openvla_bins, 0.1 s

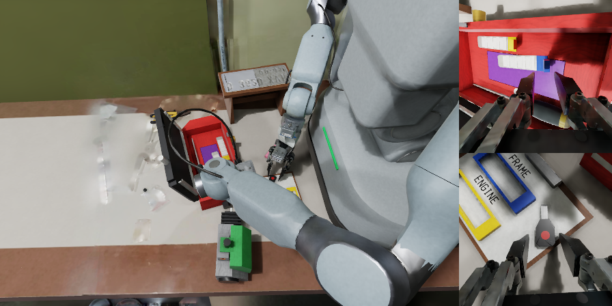R 167 88 1001, -19 84 50, -91 -35 24, 39. L -20 76 928, 0 5 100, 33 94 -5, 25. Camera 911, -1 -54 -84

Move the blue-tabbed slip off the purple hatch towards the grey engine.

128 128 128 128 128 128 101 128 128 129 128 128 128 59
